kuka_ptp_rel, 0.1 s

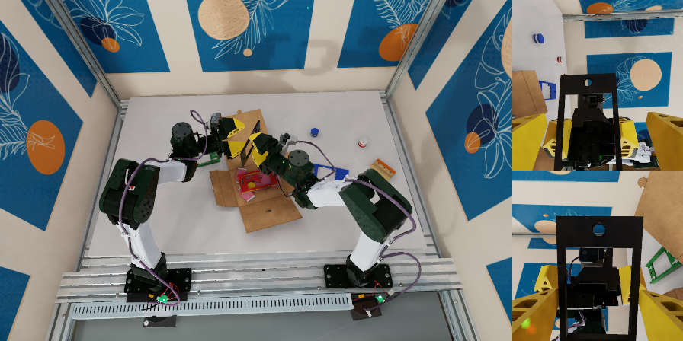R joints 38 99 39 60 -9 89, 364 3 197, 70 72 0, 1 0 -100, 71. L joints -17 107 53 56 58 -90, 392 41 207, 26 -96 1, -2 1 100, 92. Camera -170 -9 956, 50 1 -86, -2 -100 -2

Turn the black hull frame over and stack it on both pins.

R: PTP_REL {A1 0.06, A2 0.01, A3 0.10, A4 -0.13, A5 0.12, A6 -0.06}
R: GRIP(60.4)
L: GRIP(93.0)
